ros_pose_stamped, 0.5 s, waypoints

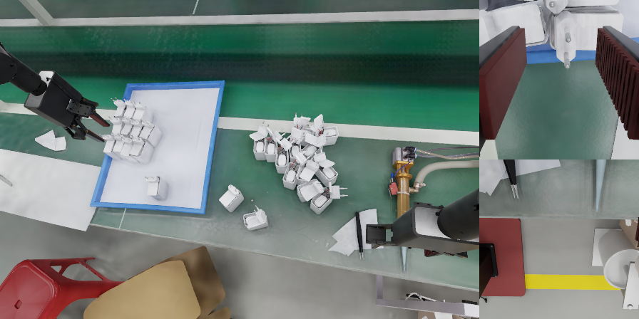R 446 -430 117, 0 3 -100, 0 -100 -3, 86. L 652 337 110, 7 1 -100, -100 2 -7, 40. Camera 330 -252 765, 37 24 -90, 17 -97 -18
right_pose: {position: {x: 0.4463, y: -0.4296, z: 0.1168}, orientation: {x: -1.000, y: 0.000, z: -0.001, w: 0.013}}
right_gripper: {position: 0.0856}
left_pose: {position: {x: 0.6521, y: 0.3373, z: 0.1102}, orientation: {x: -0.698, y: 0.715, z: -0.022, w: 0.027}}
left_gripper: {position: 0.0405}

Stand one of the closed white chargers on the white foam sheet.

right_pose: {position: {x: 0.4445, y: -0.4288, z: 0.1160}, orientation: {x: -1.000, y: 0.001, z: 0.000, w: 0.013}}
left_pose: {position: {x: 0.6502, y: 0.3403, z: 0.0857}, orientation: {x: -0.699, y: 0.714, z: -0.020, w: 0.026}}
left_gripper: {position: 0.0092}
